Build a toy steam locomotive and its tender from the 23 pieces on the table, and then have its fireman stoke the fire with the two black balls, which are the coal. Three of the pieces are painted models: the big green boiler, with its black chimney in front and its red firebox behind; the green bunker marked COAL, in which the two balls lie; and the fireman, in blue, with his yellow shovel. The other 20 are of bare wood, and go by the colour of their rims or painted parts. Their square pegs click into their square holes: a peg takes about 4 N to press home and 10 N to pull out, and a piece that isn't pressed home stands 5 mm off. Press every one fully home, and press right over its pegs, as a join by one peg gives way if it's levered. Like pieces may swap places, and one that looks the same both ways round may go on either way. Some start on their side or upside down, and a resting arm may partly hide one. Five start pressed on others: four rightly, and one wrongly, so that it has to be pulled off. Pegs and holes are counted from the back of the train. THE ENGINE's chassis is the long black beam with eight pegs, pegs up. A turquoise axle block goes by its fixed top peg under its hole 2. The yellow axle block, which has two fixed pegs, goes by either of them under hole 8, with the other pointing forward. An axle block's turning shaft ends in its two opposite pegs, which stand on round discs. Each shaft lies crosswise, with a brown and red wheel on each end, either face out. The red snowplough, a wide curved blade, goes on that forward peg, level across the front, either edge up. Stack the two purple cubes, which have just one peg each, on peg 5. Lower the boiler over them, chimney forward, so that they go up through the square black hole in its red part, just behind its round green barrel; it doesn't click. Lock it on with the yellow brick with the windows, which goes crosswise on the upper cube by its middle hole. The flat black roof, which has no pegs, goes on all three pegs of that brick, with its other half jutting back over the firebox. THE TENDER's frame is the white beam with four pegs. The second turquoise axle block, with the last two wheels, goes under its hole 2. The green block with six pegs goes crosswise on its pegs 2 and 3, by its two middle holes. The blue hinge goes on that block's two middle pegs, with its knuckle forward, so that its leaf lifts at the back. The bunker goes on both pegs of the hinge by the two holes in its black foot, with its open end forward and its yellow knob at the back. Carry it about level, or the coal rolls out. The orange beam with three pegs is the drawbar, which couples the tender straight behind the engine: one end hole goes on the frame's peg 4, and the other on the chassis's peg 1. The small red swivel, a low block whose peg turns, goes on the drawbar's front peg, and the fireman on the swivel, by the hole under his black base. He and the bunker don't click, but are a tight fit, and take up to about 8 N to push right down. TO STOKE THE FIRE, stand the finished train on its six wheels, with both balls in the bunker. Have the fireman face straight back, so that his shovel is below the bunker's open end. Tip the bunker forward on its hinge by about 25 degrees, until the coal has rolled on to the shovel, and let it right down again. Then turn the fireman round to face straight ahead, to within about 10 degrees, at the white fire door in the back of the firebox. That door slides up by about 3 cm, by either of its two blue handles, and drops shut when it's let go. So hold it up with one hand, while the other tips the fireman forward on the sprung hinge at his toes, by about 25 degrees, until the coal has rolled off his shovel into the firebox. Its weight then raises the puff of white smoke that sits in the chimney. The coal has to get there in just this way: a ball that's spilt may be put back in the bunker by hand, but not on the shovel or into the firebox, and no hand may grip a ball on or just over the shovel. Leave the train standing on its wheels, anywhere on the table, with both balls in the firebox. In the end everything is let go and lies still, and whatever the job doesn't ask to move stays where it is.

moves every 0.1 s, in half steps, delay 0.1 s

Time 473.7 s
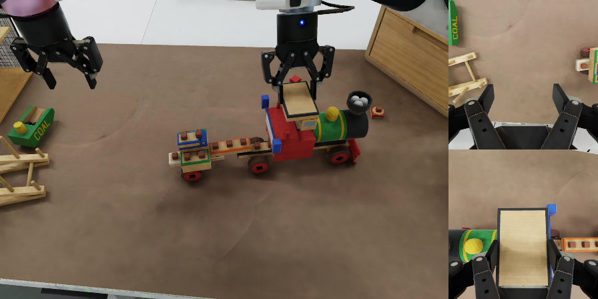C552 R532627378504588452401499489064e584571310 L422615379499600500600501496078e411537260

R506498497
R504498500
hold
hold
hold
